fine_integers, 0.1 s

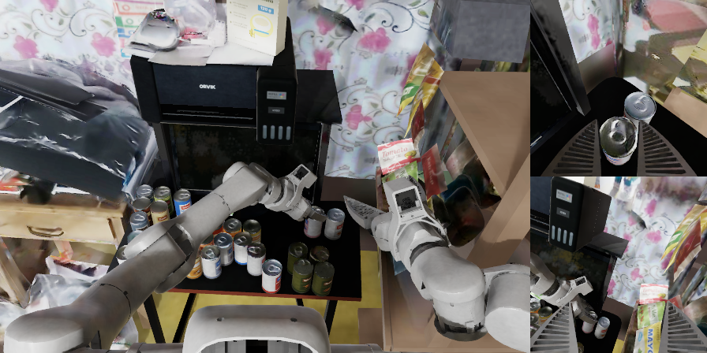R 434 -237 436, 93 5 -36, 16 -94 29, 119. L 696 -171 93, 41 -54 -73, -80 -60 -1, 54. Camera -180 -1 1040, 73 -1 -68, 0 -100 2
43361,-23722,43587,24307,4572,16830,11895,69638,-17078,9275,23745,-11875,9417,5372

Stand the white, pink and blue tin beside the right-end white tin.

43361,-23722,43587,24307,4572,16830,11895,69431,-17266,9222,23709,-11879,9364,4709
